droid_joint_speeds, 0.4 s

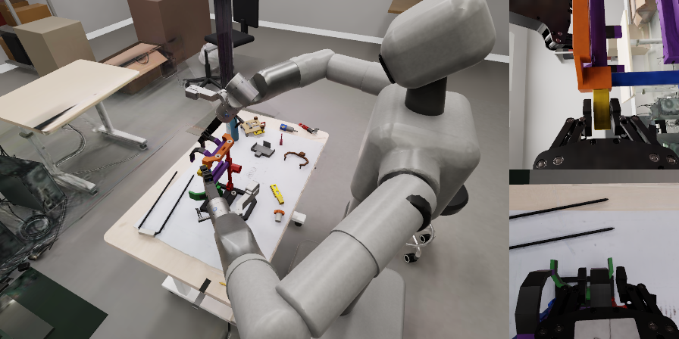R joints 89 14 -88 -78 138 23 -73, 585 2 270, 61 3 -80, 4 -100 -1, 30. L joints -75 64 115 -104 17 4 35, 500 135 255, 75 -67 1, 2 1 -100, 19. Camera 95 614 844, 32 -65 -69, -90 -44 0

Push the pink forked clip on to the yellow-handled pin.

[0.00, 0.00, 0.00, 0.00, 0.00, 0.00, 0.00, 0.55, 0.00, 0.00, 0.00, 0.00, 0.00, -0.02, 0.00, 0.61]
